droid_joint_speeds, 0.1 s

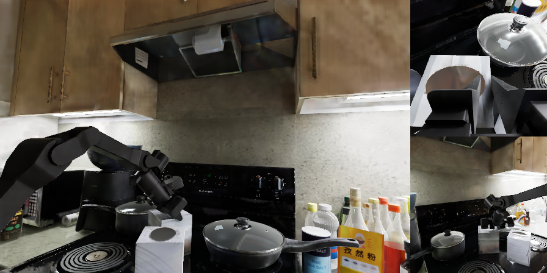R joints -8 127 109 -36 22 27, 550 -146 129, 49 -45 -75, -68 -73 0, 16. Camera -122 -371 340, 98 20 8, 20 -98 3

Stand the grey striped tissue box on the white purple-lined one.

[0.00, 0.00, 0.14, -0.15, 0.00, 0.00, 0.84]
